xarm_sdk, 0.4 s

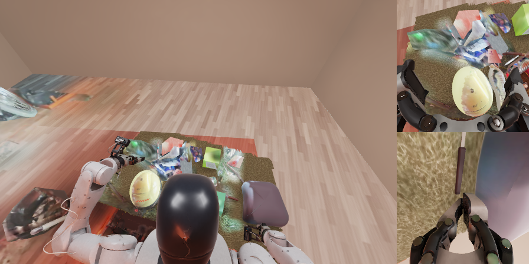R 215 -424 22, 46 -2 -89, 89 -5 46, 0. L 455 344 388, 80 -21 -57, -27 -96 -2, 121. Camera -45 -34 1146, 68 3 -73, 6 -100 2
right.set_servo_cartesian([215.0, -423.6, 21.8, 152.7, -0.4, 87.0])
right.set_gripper_position(0)
left.set_servo_cartesian([454.6, 343.6, 388.0, -178.3, -55.3, -16.8])
left.set_gripper_position(850)

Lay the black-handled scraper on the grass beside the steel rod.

right.set_servo_cartesian([216.7, -423.6, 11.9, 153.0, -0.5, 87.2])
